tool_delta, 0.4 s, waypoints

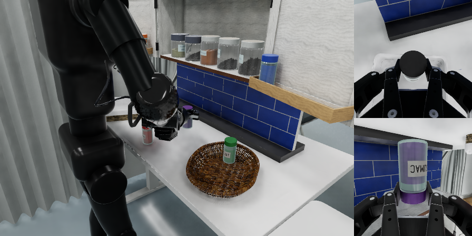R 43 378 922, 32 21 92, -94 -1 33, 44. L -167 373 1262, 67 71 20, 29 0 -96, 44. Camera 519, 0 41 91, 100 0 0

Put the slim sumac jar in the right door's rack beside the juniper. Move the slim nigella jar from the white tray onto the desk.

R417420407502503501456 L520621485475504521456
